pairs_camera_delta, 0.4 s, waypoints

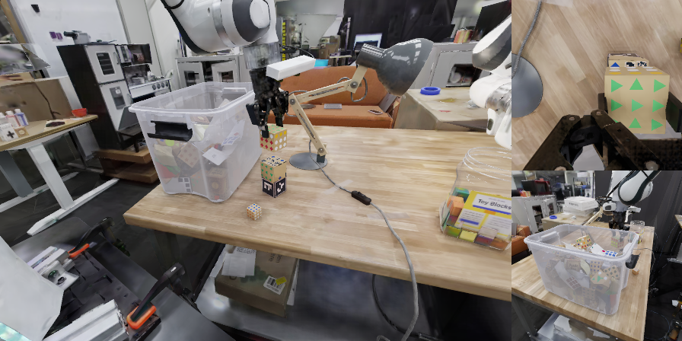R 48 -112 643, 17 86 48, -71 45 -55, 57. Camera 425, -5 -87 -49

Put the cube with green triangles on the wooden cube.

position x=-1 y=+22 z=+12 rotation rx=-0.2 ry=+1.1 rz=-0.3 grip=-40
